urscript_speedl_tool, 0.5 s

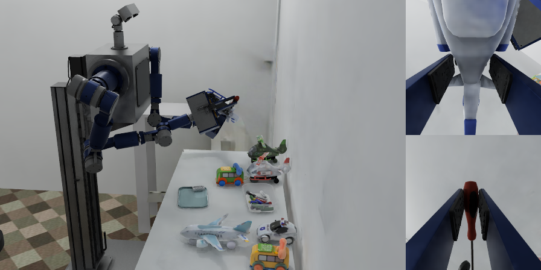R 120 491 1744, 93 -36 9, 36 81 -47, 17. L 100 581 1882, 20 -57 -79, -48 65 -59, 45. Camera 868, 0 34 94, 100 0 0

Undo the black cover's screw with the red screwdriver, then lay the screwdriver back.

speedl(in_tool([-0.007, 0.001, -0.003, 0.11, 0.01, 0.03]), a=5) # right
rq_move(255) # right
speedl(in_tool([-0.004, 0.002, 0.000, 0.00, 0.00, -0.76]), a=5) # left
rq_move(255) # left
